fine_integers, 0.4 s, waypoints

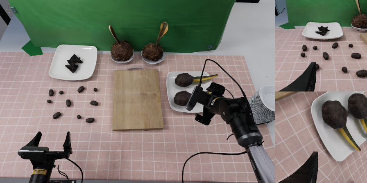R 311 -262 199, 51 3 -86, 79 -40 46, 100. L 180 300 156, 98 2 -21, 2 -100 -2, 100. Camera -28 0 863, 50 -1 -87, 2 -100 2
31066,-26192,19943,23255,15432,6677,9977,18022,30042,15563,-24297,-37,-19530,9980

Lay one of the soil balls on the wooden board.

39841,-23332,12950,19129,23466,1786,9522,18022,30042,15563,-24297,-37,-19530,9980
